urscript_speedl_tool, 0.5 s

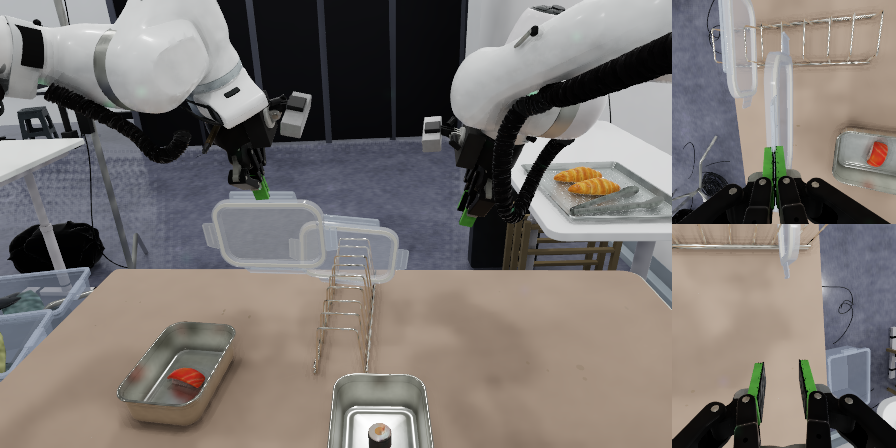R 212 341 758, -19 93 30, 15 -28 95, 35. L -139 270 728, 14 93 35, -12 37 -92, 3. Camera 557, -2 42 91, 100 5 0

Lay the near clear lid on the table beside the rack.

speedl(in_tool([0.000, 0.000, 0.000, 0.00, 0.00, 0.00]), a=5) # right
rq_move(156) # right
speedl(in_tool([-0.116, -0.061, 0.024, 0.04, -0.02, -0.02]), a=5) # left
rq_move(255) # left
